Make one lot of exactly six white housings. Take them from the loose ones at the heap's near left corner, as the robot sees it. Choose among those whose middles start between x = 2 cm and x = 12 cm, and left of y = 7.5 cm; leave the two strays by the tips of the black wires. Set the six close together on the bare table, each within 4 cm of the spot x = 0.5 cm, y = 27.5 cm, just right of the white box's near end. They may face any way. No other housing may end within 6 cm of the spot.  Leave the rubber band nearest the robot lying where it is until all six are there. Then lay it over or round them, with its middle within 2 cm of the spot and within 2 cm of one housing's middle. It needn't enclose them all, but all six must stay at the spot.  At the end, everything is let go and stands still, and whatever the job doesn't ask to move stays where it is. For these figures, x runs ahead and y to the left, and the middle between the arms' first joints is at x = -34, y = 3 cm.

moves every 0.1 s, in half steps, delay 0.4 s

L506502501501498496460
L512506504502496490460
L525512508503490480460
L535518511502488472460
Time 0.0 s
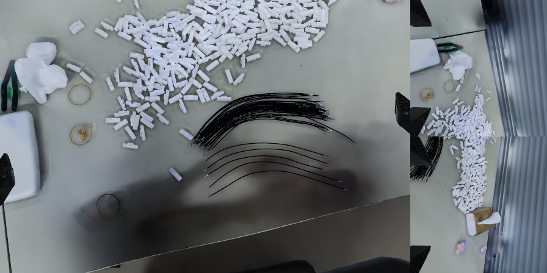C573 R581659321469559575592498539108e593646198 L416662296509559580599499489108e442649178

L552524516504484462460e563516526
L555526521502480460460e545506509
L562532520495478457466
L560536517488478458479
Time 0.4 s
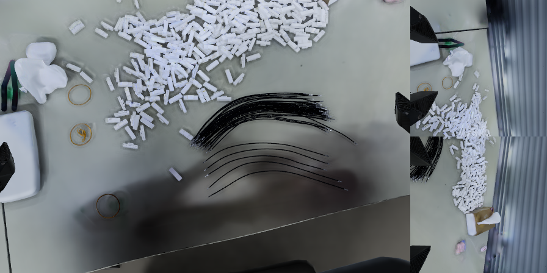C573 R581659321469559575592498539108e593646198 L419663297511557581599490494068e447650179

L570542519480480460490
L580548520470480459500
L591552526461484464500
L603556528453490466500
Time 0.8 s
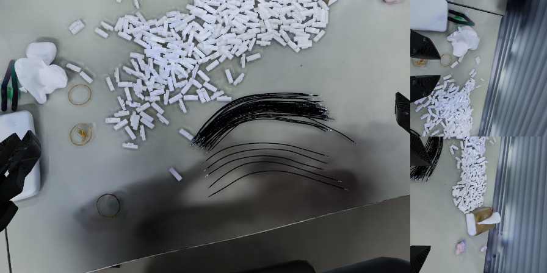C573 R581659321469559575592498539108e593646198 L432669301516554583592462507022e454652182

L613558530445492473500e487516595
L623560531438494480500e484512601
L627562528431496489500e489508610
L628562524429498499500e441498608
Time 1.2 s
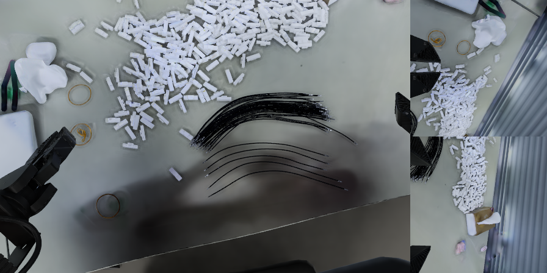C573 R581659321469559575592498539108e593646198 L444677304519564575580446525016e453654189

L616550524438498509500e355470615
L595546517447498518500
L571548511450492525500e334392683
L560554507451488529500e395374706
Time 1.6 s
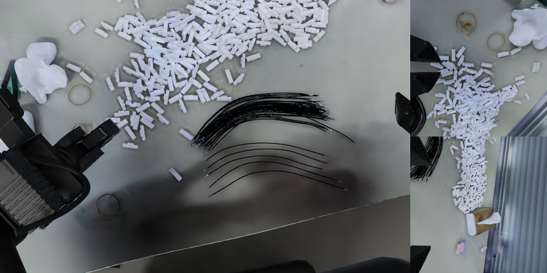C573 R581659321469559575592498539108e593646198 L462687309521584550572452550016e449655205

L538552506457484532500e452380689
L519546511463482533500e499392666
L501530516476488527500e519424614
L503510521491496517500
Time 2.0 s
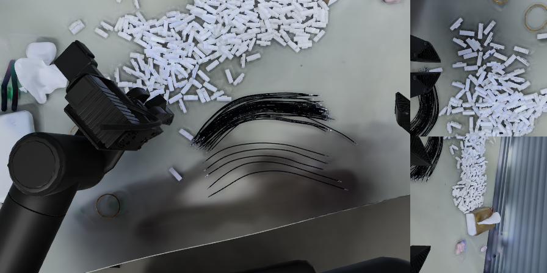C573 R581659321469559575592498539108e593646198 L482693313518596522572472564016e427646228

L505504509497498506500
hold
hold
hold
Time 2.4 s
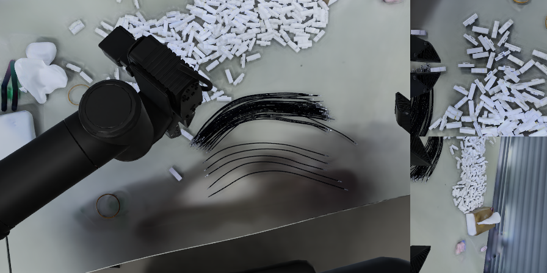C573 R581659321469559575592498539108e593646198 L487700314502600501568498574016e425630254

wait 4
L489512504
L478526509
L472532512
L472534512500502502500e486476514
L483532507e487474518
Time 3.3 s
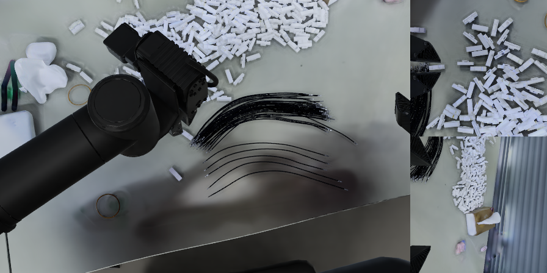C573 R581659321469559575592498539108e593646198 L488701315500600500567500574016e426630255

L484524510
L495518503
L500514500
L504508499500500498495e496484512
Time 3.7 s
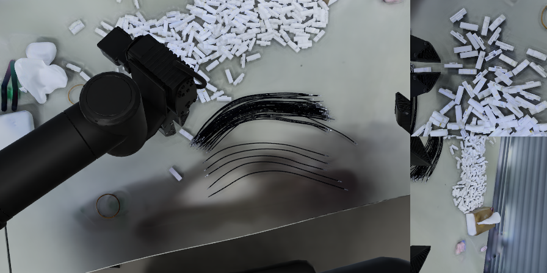C573 R581659321469559575592498539108e593646198 L484707317501600500568500573016e425628256

L503504496500500498495e494480513
L498502498500502500494
L498502500500502500495
L500502500500500500495
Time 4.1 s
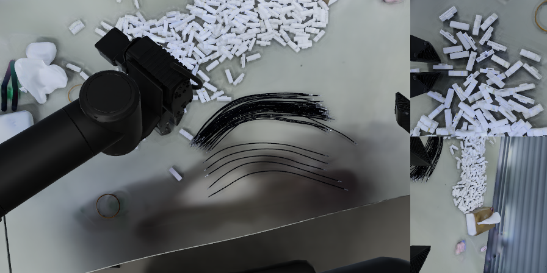C573 R581659321469559575592498539108e593646198 L482710318500600500568500574016e425626258

L500502500500500500495
L500502498500500500495
hold
hold
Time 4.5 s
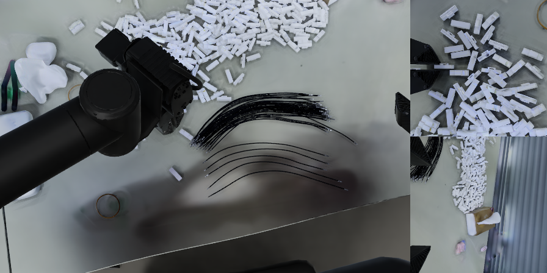C573 R581659321469559575592498539108e593646198 L482710318500600500568500573008e424624259

L502492500
L502480500500500500507
L500468500
L499460504e484470514
L499472506e488474512
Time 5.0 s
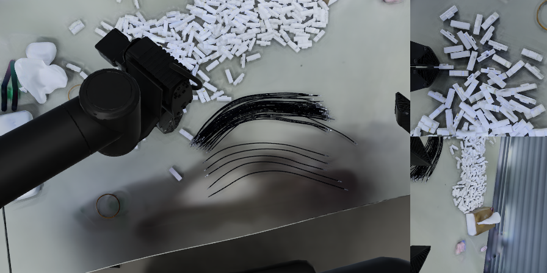C573 R581659321469559575592498539108e593646198 L482710318500600500568500573004e424623259

L497486508
hold
hold
hold
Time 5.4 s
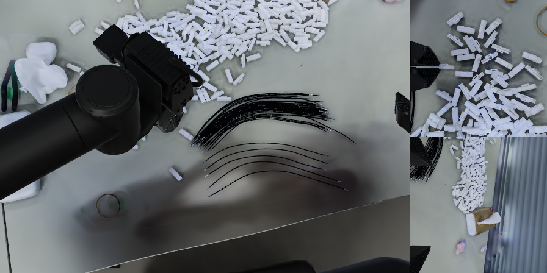C573 R581659321469559575592498539108e593646198 L483705317500600499568500574004e422621260

hold
L481494491
L465492480500498500500
L431494461500494500500
L411496446500492500500
L394500437500490500500e411470434
L393500435500492500500e414464426
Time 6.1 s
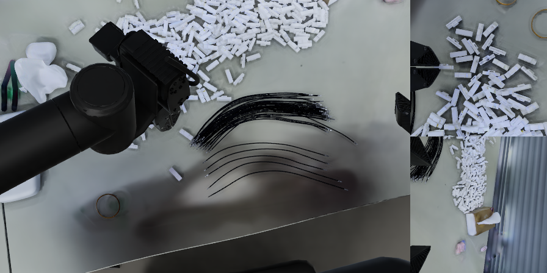C573 R581659321469559575592498539108e593646198 L480703317500600500568500573004e419619259

L395502435498494500500
L402504438498492500500
L421508449500492500500
L436510458
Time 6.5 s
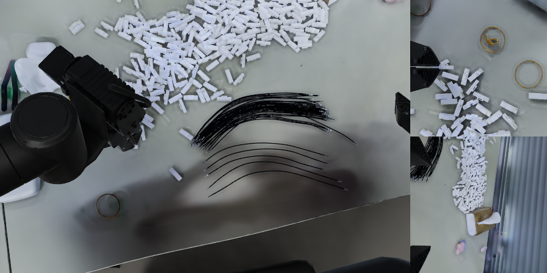C573 R581659321469559575592498539108e593646198 L462703306500600500563500577004e404616248

L454510469500498500500
L465512476
L484514485
L491514491
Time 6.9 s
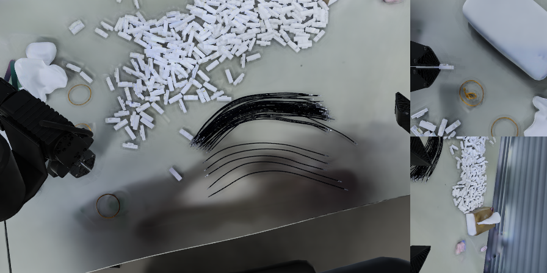C573 R581659321469559575592498539108e593646198 L443704295500600500560500580004e392609234

L499520496
L498528498
L503522496498498498514
L503510496498498500511
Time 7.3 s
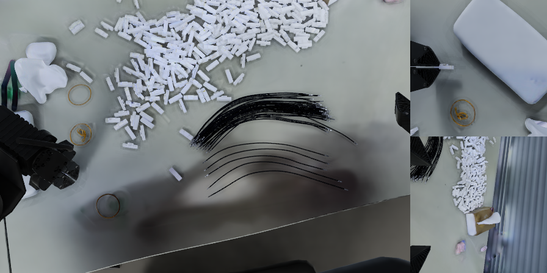C573 R581659321469559575592498539108e593646198 L437706292500600501559500581004e390607229

L502504498500500500508
hold
hold
hold
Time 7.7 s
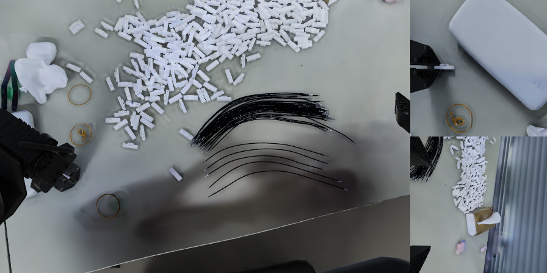C573 R581659321469559575592498539108e593646198 L437709292500600500558500581009e390609230

hold
L500486500
L500472500
L499474504500506500500
L500482510502510500500
L502488510502520500500
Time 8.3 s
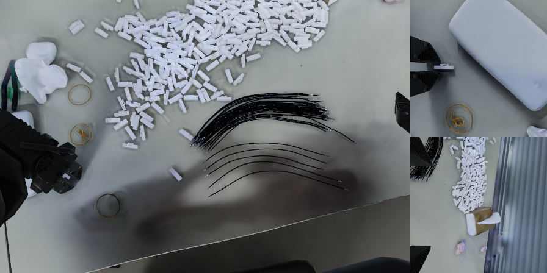C573 R581659321469559575592498539108e593646198 L437710291500600500558500581014e390609230

L502488512500530500500
L506490515500540502500
L507490519502548502500
L511490520502558500500
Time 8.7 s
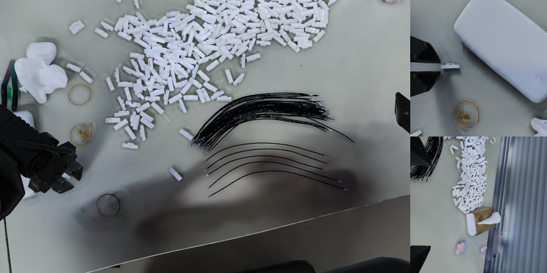C573 R581659321469559575592498539108e593646198 L438706291500600500563500577014e389607230

L510490524502562500500
L514490526502568500500
L514490526502574500500
L514490528502578500500
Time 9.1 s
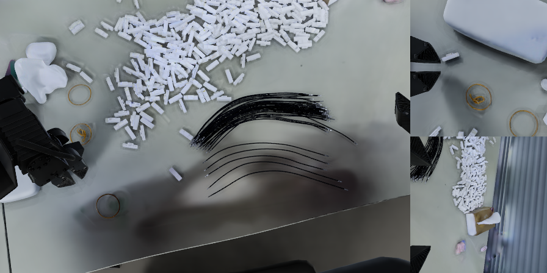C573 R581659321469559575592498539108e593646198 L440705293500600499585500553014e391606234

L516492529502578502500e539504559
L518492529500580502500e546506558
L524492528500582498500
L522492530502582500500
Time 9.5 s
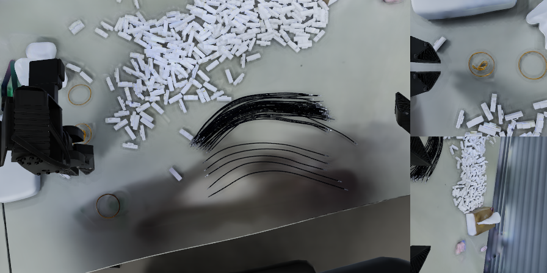C573 R581659321469559575592498539108e593646198 L443704296501600500600499504014e395605243

L524490530502580500500
L529490525502580498500
L523492522502584500500e511430536
L520494517500584502500e511424534
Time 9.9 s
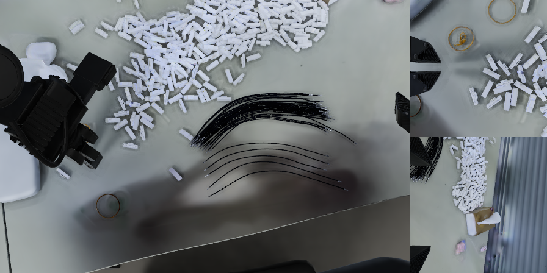C573 R581659321469559575592498539108e593646198 L446704300500600499585500447014e403604254

L512496514499576504500
L506500513501562504500
L506502513502556502500
L506504511500546500500
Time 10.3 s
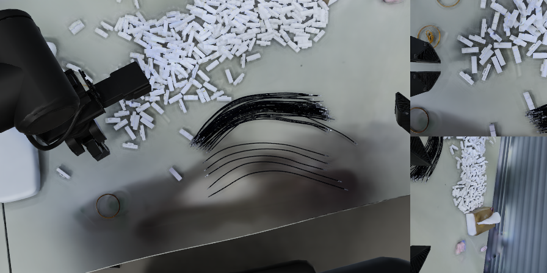C573 R581659321469559575592498539108e593646198 L452703305502600500545499411014e406597260

L503504509500536502500
L501504508502524502500
L503504509502516500500
L499502506500508500500
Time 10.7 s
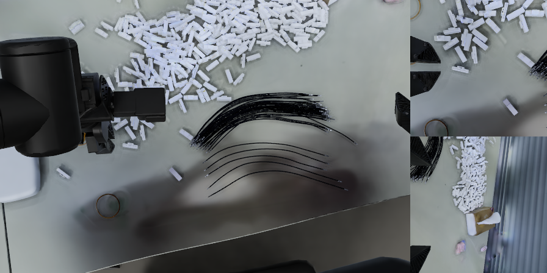C573 R581659321469559575592498539108e593646198 L454704308501600500502500400014e408588264

L499498504
L499496504
L501496504e496506497
L499498504
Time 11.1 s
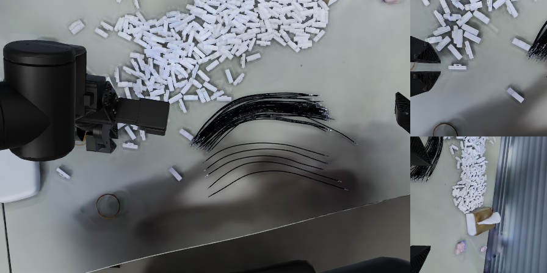C573 R581659321469559575592498539108e593646198 L455705309500600500486500401014e409586265

hold
hold
hold
hold
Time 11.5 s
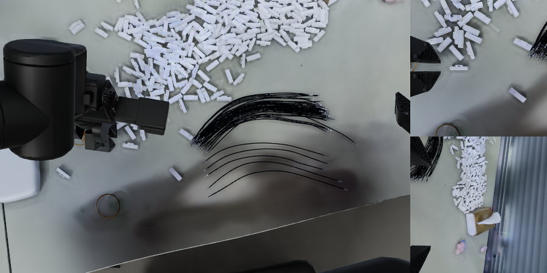C573 R581659321469559575592498539108e593646198 L455705309500600500485500401014e409586265

L510506498
L521514493500502500500
L521522493
L511522496
L502518500
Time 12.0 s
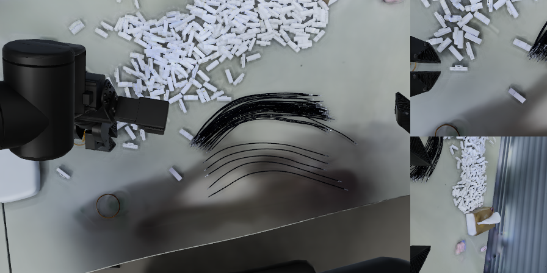C573 R581659321469559575592498539108e593646198 L455705309500600500485500401014e409587265

L502514500
L506508501
L508504499
L508500501500500500495
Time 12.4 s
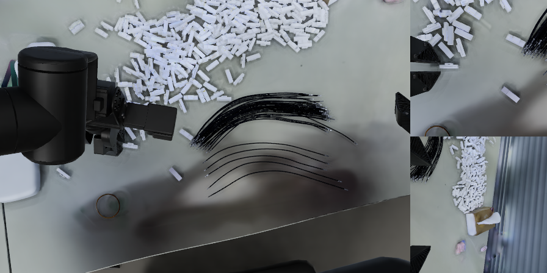C573 R581659321469559575592498539108e593646198 L458709308500600500485500401014e411589266

L504500501500500500495
L502500500500500500495
L500502500500500500495
L500502500500500500495
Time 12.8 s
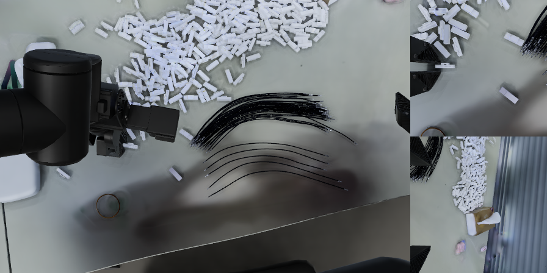C573 R581659321469559575592498539108e593646198 L459710308500600500484500401014e412590267

L500500502500500500495
hold
hold
hold
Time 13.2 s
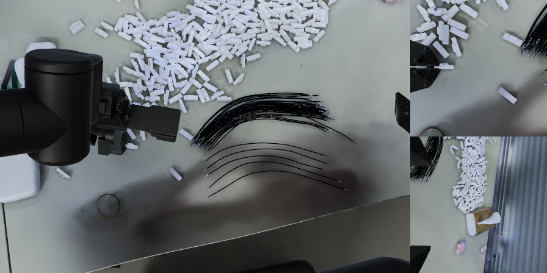C573 R581659321469559575592498539108e593646198 L459710308500600500484500401005e412590267

L500490500500500500507
L500480500
L500468502
L499460504
L499472504
L499488504
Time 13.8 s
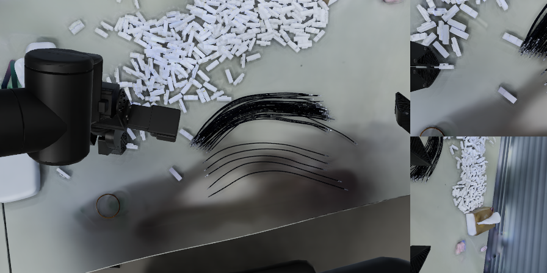C573 R581659321469559575592498539108e593646198 L459709308500600499484500401004e412590267

hold
hold
L496496497500492500500
L493494495500484500500
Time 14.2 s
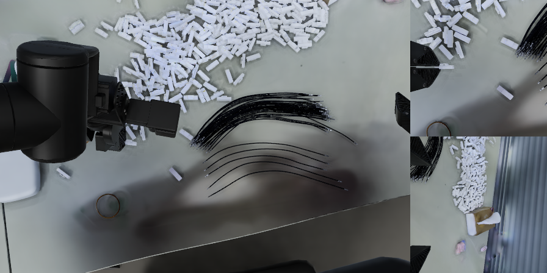C573 R581659321469559575592498539108e593646198 L459704308500600500484500401004e411587266

L489494490502466500500
L486496484500452500500
L485498477500440498500
L483498479500430498500
L482500473498420498500
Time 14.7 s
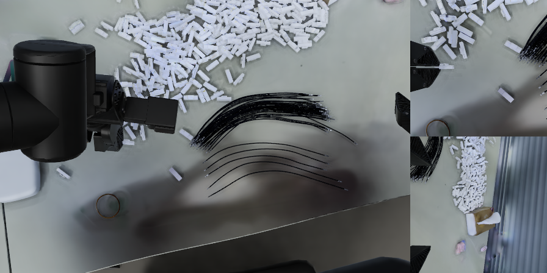C573 R581659321469559575592498539108e593646198 L458703307500600500494500400004e410588265

L480500475500414498500
L479502468498410498500
L473502465499402496500e477560440
L463502462498390498500e454528428
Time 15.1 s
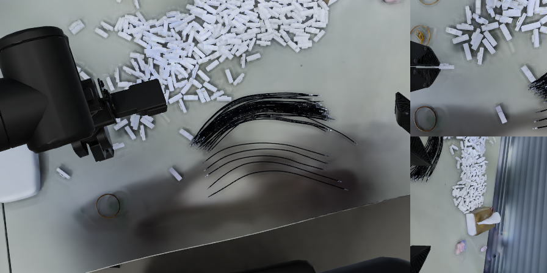C573 R581659321469559575592498539108e593646198 L454702303499600501539501408004e407597261

L447500461496376501500e441514412
L438502456493372503500e437510399
L435506451491378505500e441504396
L453510452493406503500
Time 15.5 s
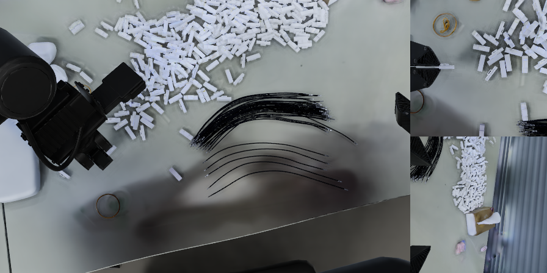C573 R581659321469559575592498539108e593646198 L452703299502600502577500436004e404611251

L477506464498426500500
L483506469498436500500
L482506471498440500500
L486506475498448500500
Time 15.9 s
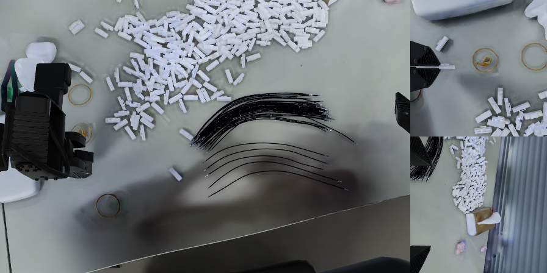C573 R581659321469559575592498539108e593646198 L443703293500600501599500510004e394613235

L485506477498456500500
L489506482500464500500
L490506486500468500500
L496506489500476500500
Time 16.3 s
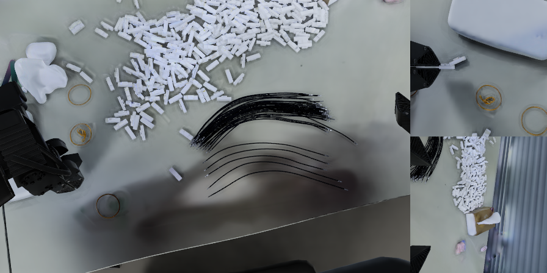C573 R581659321469559575592498539108e593646198 L439704288500600500584500554004e390612225

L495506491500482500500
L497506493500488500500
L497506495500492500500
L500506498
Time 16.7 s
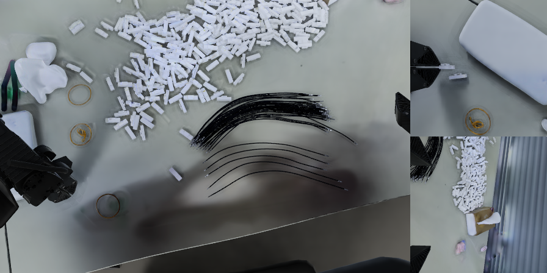C573 R581659321469559575592498539108e593646198 L437705285500600500567500574004e389612220

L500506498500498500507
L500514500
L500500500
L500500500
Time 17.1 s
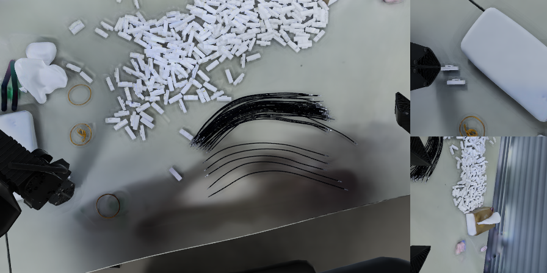C573 R581659321469559575592498539108e593646198 L436706284500600500561500579001e389613219

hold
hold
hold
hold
